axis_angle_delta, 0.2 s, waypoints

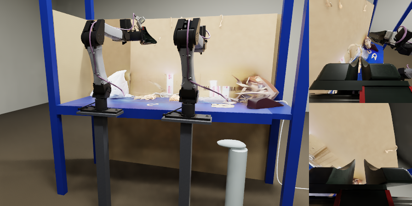R 412 -233 356, 95 28 16, 1 -50 87, 30. L 365 42 383, 50 -87 6, -86 -49 13, 6. Camera -1009 -361 268, 94 28 -19, 28 -96 0

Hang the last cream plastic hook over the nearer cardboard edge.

right position: -0.6 2.2 -2.3; rotation: -0.18 0.65 0.74 8.8; gripper: 3.0
left position: 2.0 -0.3 3.4; rotation: -0.92 0.25 0.30 9.8; gripper: 0.0
